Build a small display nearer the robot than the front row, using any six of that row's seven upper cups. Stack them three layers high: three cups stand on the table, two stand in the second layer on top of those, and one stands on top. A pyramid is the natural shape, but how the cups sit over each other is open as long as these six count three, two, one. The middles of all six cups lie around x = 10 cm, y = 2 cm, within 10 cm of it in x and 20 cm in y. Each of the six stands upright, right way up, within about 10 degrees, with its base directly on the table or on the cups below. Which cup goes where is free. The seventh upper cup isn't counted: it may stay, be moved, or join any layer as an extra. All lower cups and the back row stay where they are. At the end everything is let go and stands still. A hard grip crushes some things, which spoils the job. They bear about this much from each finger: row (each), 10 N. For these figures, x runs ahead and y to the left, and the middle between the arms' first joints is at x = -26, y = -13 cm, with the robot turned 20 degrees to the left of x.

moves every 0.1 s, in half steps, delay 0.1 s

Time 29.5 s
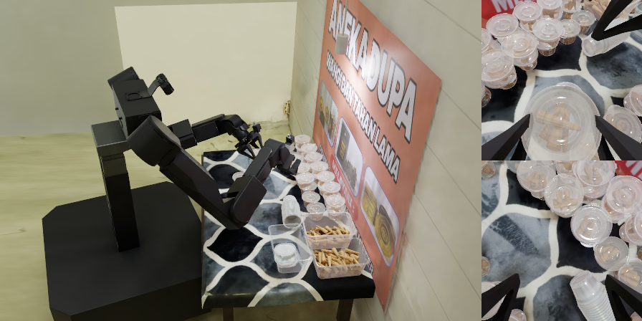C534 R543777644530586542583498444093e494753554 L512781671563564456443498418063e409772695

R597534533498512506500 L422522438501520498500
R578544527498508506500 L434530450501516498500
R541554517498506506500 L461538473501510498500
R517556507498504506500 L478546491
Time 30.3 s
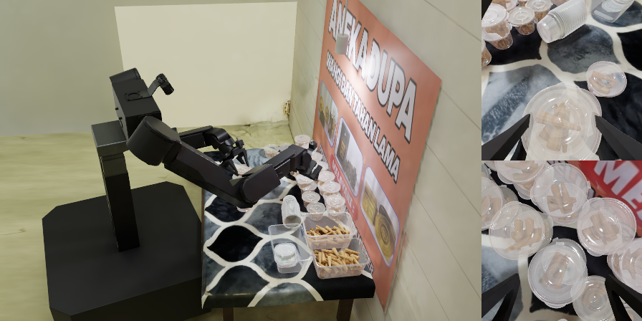C534 R563790650531586539579499438093e501745567 L498791657558562448433501426063e396776691

R495500511 L494510504
R494500510 L494510504
R494500510 L494510504
R494500510 L494510504
R497500507 L494508504
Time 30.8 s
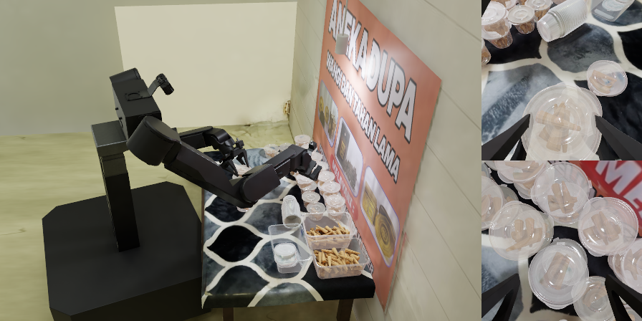C534 R563790650531586539579500438093e501745568 L497791657558563448433500426063e396776691

R498500504 L496504505
L498502504
hold
hold
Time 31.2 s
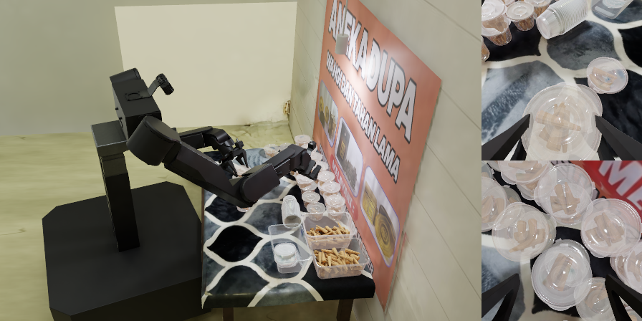C534 R562790651531586540579500439093e501745568 L497792658557563448433500426063e395776691

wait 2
R498506499 L498506499
R496514498 L496512498
R494522498 L494518500
R491530496 L494520500
R489534495 L499516502
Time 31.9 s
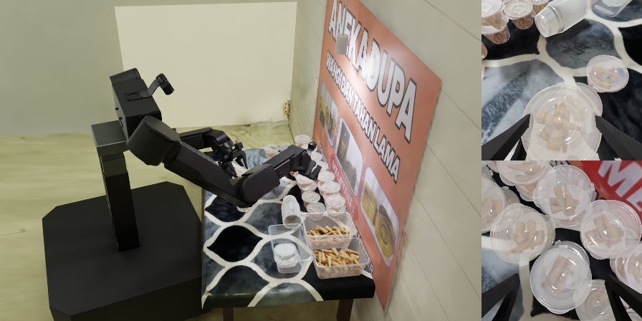C534 R563791651532586540579500439093e501745568 L496794657557563448433500426063e395776691

R493534497 L501514503
R496528498497500501495 L504510502
R500524500497500501495 L504506502
R500518500499500502495
